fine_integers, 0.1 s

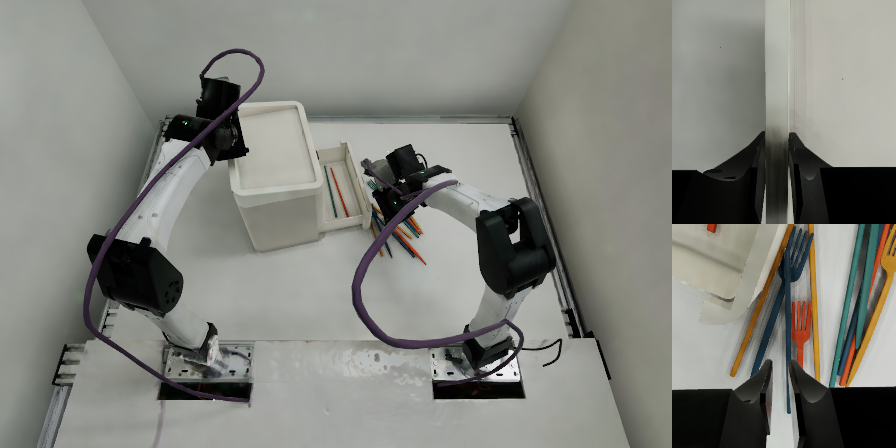R 345 -128 68, 30 28 -91, 62 -78 -4, 11. L 415 254 262, 69 18 -70, 25 -97 0, 15. Camera -175 12 950, 50 0 -87, 1 -100 0
34452,-12838,6775,-27534,-9421,-5705,1059,41470,25440,26216,-27852,-3537,-11653,1539

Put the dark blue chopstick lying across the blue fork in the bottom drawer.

34517,-13636,5774,-27839,-9669,-5720,1024,41591,25362,25634,-27979,-3595,-11329,0
